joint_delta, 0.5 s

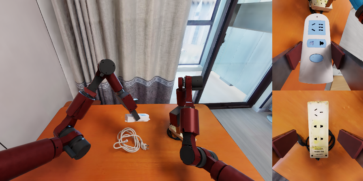R joints 154 -112 -67 -65 -53 126 121, 540 -274 81, -16 -20 -97, -63 77 -6, 83. L joints -142 -113 120 -78 -45 115 -2, 527 6 192, -19 -47 -86, -84 -38 39, 52. Torso joints 463. Base. Camera 89 0 649, 83 0 -56, 0 -100 0

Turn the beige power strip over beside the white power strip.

R471502497487508481492500 L500500500500500500500459
